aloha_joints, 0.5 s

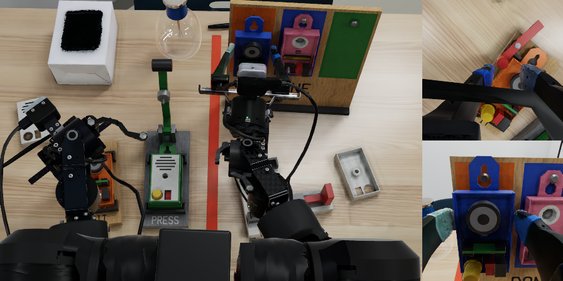R joints 19 -2 -27 56 15 -27 25, 449 -66 210, 99 -6 10, -6 -100 1, 60. L joints -9 -2 -8 89 2 35 72, 299 252 89, 31 29 -91, 69 -72 0, 27. Camera -99 -8 1012, 42 1 -91, 2 -100 0
[-0.149, -0.039, -0.141, 1.553, 0.034, 0.612, 1.256, 0.30, 0.329, -0.027, -0.474, 0.977, 0.263, -0.479, 0.440, 0.66]

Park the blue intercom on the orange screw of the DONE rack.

[-0.149, -0.039, -0.141, 1.553, 0.034, 0.612, 1.256, 0.31, 0.370, -0.040, -0.466, 0.917, 0.280, -0.463, 0.462, 0.21]
